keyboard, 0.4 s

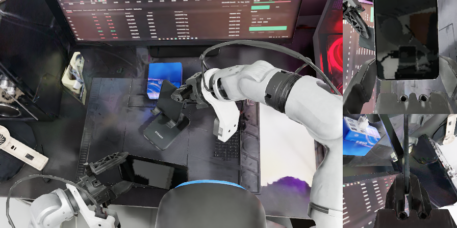R -66 667 321, -71 67 21, -60 -42 -68, 5. L -174 707 175, 78 30 55, -1 88 -47, 78. Camera 856, -11 92 38, 99 11 0

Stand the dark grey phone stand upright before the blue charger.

R> a7 f9 s11 q12 x5 L> x28
